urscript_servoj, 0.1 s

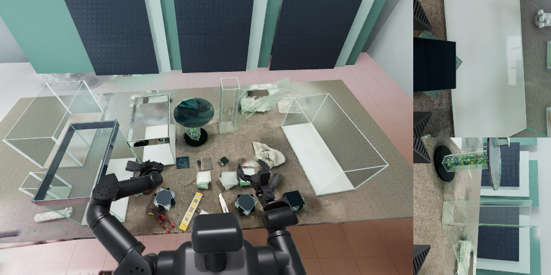R joints 6 -7 -11 -159 -19 72 4, 482 -220 253, 95 18 -24, 18 -98 -1, 108. L joints -111 47 -137 -107 164 -60 82, 490 441 97, 5 59 -81, 100 -8 1, 108. Camera -62 15 1178, 62 -2 -79, -6 -100 -3
servoj([0.1031, -0.1304, -0.1920, -2.7829, -0.3240, 1.2564, 0.0648]) # right
rq_move(0) # right
servoj([-1.9332, 0.8258, -2.3914, -1.8728, 2.8589, -1.0527, 1.4250]) # left
rq_move(0) # left

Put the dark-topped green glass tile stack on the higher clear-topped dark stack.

servoj([-1.8804, 0.8463, -2.3940, -1.8540, 2.8591, -1.0517, 1.3725]) # left
